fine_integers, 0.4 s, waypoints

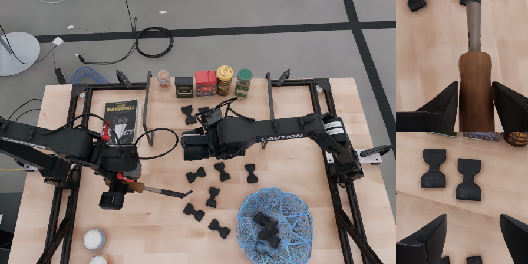R 87 -24 199, 63 13 -77, 23 -97 2, 47. L -64 213 156, -15 -34 -93, -98 14 11, 30. Camera -306 22 1033, 42 0 -91, -2 -100 0
8652,-2393,19936,-28827,-3423,-10470,4736,-6433,21301,15629,18442,-20921,2180,2994

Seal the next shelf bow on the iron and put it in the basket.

12292,-1267,16364,-28874,-2598,-10946,4774,-6436,21313,15601,18447,-20919,2173,1
